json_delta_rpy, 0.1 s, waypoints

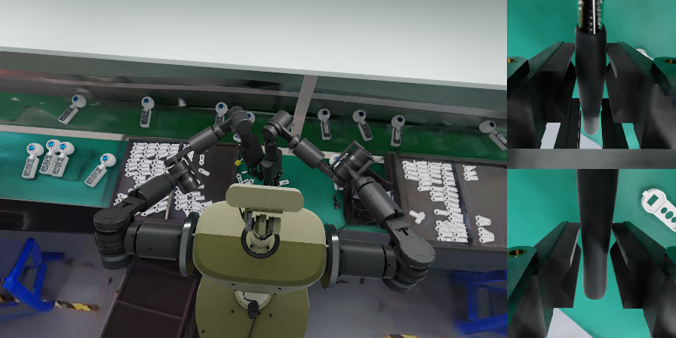R 372 -48 86, -9 -13 -99, 83 -56 0, 20. L 410 8 93, -22 -32 -92, 82 -57 1, 18. Camera -199 12 1249, 48 3 -88, 9 -100 2

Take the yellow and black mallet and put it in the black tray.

{"right": {"position": {"x": -0.3, "y": -0.6, "z": -0.4}, "rotation": {"roll": -0.2, "pitch": 0.3, "yaw": 0.0}, "grip": 0.58}, "left": {"position": {"x": 0.8, "y": 0.2, "z": 0.1}, "rotation": {"roll": 0.4, "pitch": -0.3, "yaw": 0.1}, "grip": 0.00}}
